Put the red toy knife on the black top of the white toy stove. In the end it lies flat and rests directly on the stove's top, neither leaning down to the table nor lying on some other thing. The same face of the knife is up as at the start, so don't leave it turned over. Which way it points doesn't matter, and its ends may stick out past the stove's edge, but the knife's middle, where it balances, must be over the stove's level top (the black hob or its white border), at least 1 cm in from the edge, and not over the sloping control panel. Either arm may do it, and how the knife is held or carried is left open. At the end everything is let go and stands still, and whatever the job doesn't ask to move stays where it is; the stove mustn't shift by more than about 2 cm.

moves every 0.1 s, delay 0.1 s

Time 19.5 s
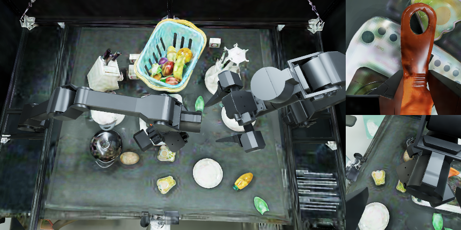C572 R523644297428567481473498596086 L491703304499600501416500446019

hold
hold
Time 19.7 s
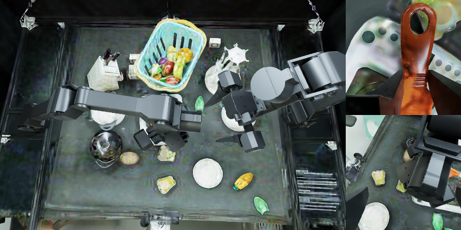C572 R523644297428567481473498596086 L491703304499600501416500446019

hold
L500501501
L500502503
L500502503
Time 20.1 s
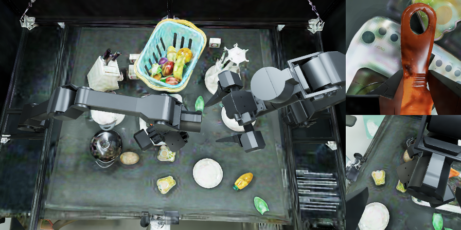C572 R523644297428567481473498596086 L491704304499600501416500446019

L500502504
L500503504
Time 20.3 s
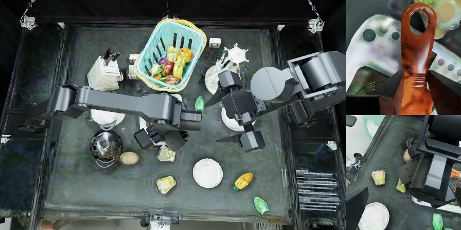C572 R523644297428567481473498596086 L491704305499600501416500446019

L500503504
L500502503
